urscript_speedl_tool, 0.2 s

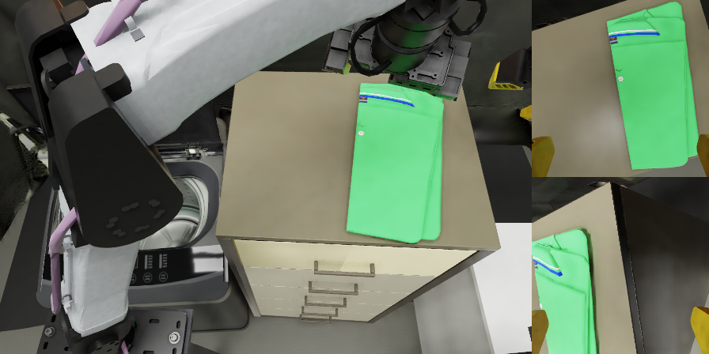R 393 506 411, -50 79 35, 79 58 -18, 94. L 136 352 329, 14 90 41, 94 1 -33, 93. Camera 573, -4 88 47, 100 4 0

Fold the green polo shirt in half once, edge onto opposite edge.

speedl(in_tool([0.000, 0.000, 0.000, 0.00, 0.00, 0.00]), a=5) # right
rq_move(0) # right
speedl(in_tool([-0.001, 0.001, 0.000, 0.00, 0.00, 0.00]), a=5) # left
rq_move(0) # left
